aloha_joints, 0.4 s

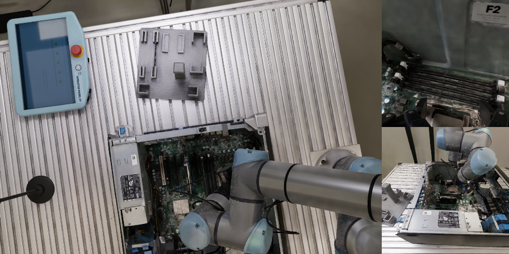R joints 73 -83 129 -108 -109 -22, 292 -38 37, -52 -19 -83, -18 98 -12, 71. Camera 424 -163 1088, -1 -6 -100, -98 19 0
[1.280, -1.448, 2.259, -1.893, -1.896, -0.376, 0.81]

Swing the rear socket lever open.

[1.367, -1.483, 2.269, -1.896, -2.000, -0.276, 0.80]
